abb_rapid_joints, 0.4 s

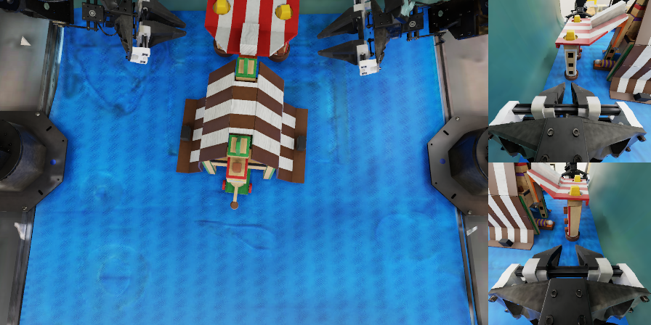R joints -64 19 47 -77 -61 24, 243 -157 56, -2 93 -36, 100 2 1, 30. L joints 61 14 47 71 -53 -28, 264 144 70, 10 -91 -40, -100 -9 -4, 8. Camera -138 9 678, 20 0 -98, 1 -100 0
T_ROB_R: MoveAbsJ [-64.2,18.7,47.3,-76.7,-60.8,24.5], vmax, fine, tool0;
T_ROB_R: g_MoveTo 30.4;
T_ROB_L: MoveAbsJ [61.1,14.1,46.5,70.9,-52.6,-27.9], vmax, fine, tool0;
T_ROB_L: g_MoveTo 8.5;

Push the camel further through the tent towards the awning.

T_ROB_R: MoveAbsJ [-70.8,10.5,58.2,-80.6,-68.8,20.8], vmax, fine, tool0;
T_ROB_R: g_MoveTo 30.1;
T_ROB_L: MoveAbsJ [59.1,-4.9,56.3,69.7,-40.8,-36.8], vmax, fine, tool0;
T_ROB_L: g_MoveTo 7.7;
